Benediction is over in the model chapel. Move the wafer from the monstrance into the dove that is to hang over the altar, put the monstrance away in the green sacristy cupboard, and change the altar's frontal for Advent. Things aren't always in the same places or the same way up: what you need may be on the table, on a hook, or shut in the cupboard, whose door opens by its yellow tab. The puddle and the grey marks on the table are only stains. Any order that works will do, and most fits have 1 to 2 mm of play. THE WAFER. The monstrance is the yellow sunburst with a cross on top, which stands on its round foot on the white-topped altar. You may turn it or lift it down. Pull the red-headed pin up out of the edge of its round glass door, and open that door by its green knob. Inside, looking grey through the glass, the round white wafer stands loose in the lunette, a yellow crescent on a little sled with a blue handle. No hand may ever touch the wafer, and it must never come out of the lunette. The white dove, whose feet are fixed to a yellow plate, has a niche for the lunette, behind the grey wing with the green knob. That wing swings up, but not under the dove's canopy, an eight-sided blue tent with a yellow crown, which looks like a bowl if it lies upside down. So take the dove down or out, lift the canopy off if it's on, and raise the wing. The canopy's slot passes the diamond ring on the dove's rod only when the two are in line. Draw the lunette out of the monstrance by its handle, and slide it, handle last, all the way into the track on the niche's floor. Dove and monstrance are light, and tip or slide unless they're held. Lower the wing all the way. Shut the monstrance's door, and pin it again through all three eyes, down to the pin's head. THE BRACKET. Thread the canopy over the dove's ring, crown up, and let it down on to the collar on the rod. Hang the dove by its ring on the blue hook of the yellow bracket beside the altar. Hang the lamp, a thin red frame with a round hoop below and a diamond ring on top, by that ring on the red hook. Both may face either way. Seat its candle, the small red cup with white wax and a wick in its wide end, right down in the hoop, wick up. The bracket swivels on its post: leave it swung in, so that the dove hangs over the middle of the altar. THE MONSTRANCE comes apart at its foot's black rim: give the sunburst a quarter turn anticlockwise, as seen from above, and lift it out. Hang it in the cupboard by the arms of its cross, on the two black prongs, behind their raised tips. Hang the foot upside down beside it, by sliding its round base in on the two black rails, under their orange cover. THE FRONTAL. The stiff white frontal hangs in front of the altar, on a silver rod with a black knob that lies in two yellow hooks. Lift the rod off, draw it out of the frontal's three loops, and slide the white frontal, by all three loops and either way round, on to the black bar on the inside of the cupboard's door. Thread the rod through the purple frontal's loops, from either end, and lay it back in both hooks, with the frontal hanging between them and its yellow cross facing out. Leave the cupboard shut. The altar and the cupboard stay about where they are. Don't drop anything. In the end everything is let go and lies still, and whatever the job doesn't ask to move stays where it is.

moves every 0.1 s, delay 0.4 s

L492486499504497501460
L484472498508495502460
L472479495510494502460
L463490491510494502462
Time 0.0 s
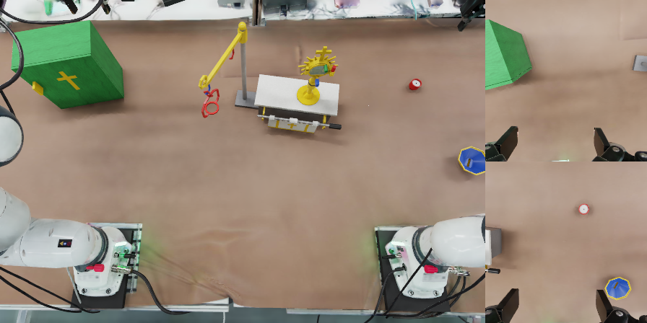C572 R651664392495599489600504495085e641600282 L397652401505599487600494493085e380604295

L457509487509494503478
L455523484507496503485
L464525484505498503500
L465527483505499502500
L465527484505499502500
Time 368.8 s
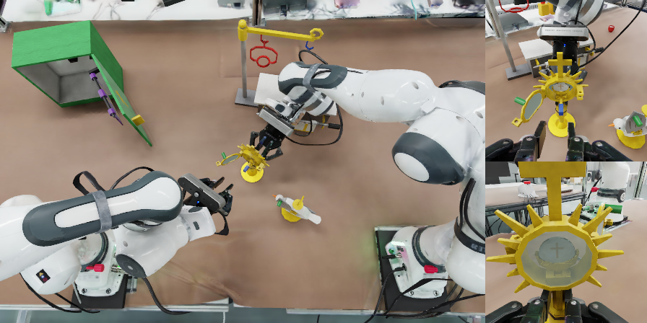C572 R502738325441537428422501563016e593628305 L484709301546562563581500441026e368598237

R501501504 L522528515
R501501504 L524528514
R501501504 L525527514
R501501504 L524527514
R501501504 L524526514
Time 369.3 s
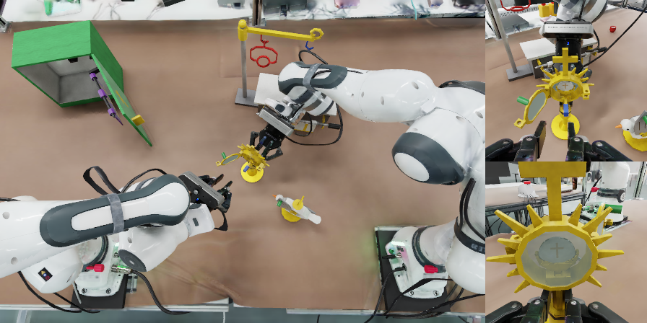C572 R502738325441537428422501563016e593628305 L484713305547560564580501440026e373597240

R501501504 L523525514
R501501504 L523523514
R501501504 L521520513
R501501504 L518516510
R501501504 L517514509
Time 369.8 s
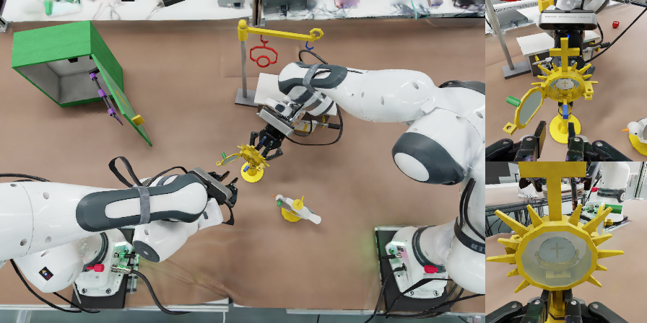C572 R502738325441537428422501563016e593628305 L487720309546561564581501441026e383596250

R501501504 L516513509
R501501504 L515513510
R501501504 L515514511
R501501504 L515516511
R501501504 L514515510
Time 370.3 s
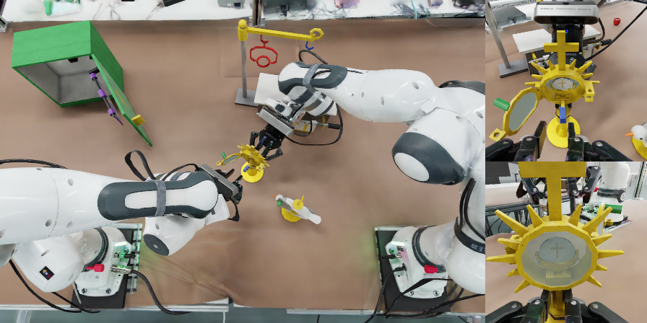C572 R502738325441537428422501563016e593628305 L491724312546562564581501441026e389596256

R501501504 L512513508
R501501504 L511512506
R501501504 L510510506
R501501504 L509509505
R501501504 L509508505
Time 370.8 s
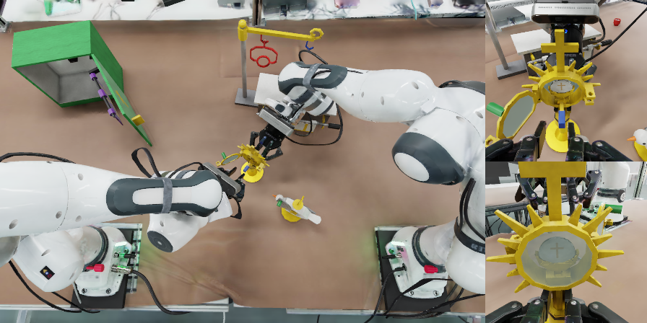C572 R502738325441537428422501563016e593628305 L492725314546562564580501441026e392596258

R501501504 L509508505
R501501504 L509508505
R501501504 L509508505
R501501504 L509508505
R501501504 L508509504
R501501504 L506509502
R501501504 L504507501
R501501504 L502503500
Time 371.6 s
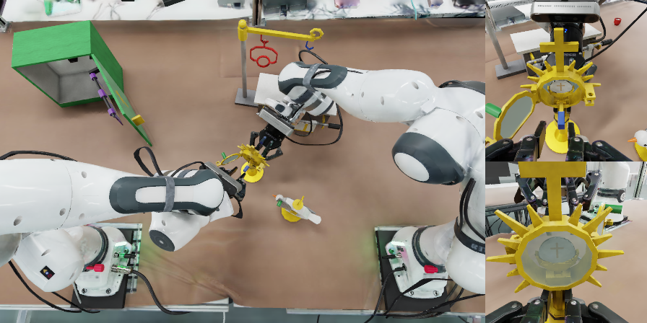C572 R502738325441537428422501563016e593628305 L493726315546562564581501441026e393597260

R501501504 L502501499
R501501504
R501501504
R501501504
R501501504
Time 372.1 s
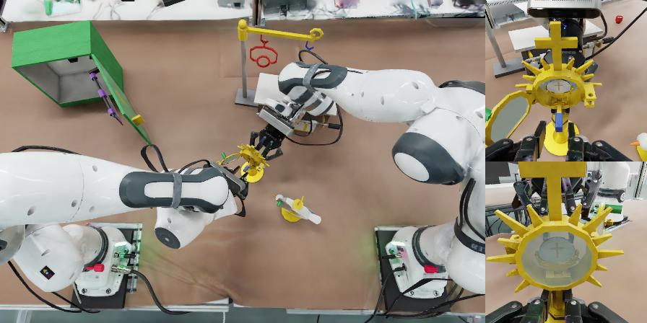C572 R502738325441537428422501563016e593628305 L495728316545562564581501441026e395597263

R501501504
R501501504
R501501504
R501501504
R501501504
R501501504
R501501504 L500502502
R501501504 L502504504
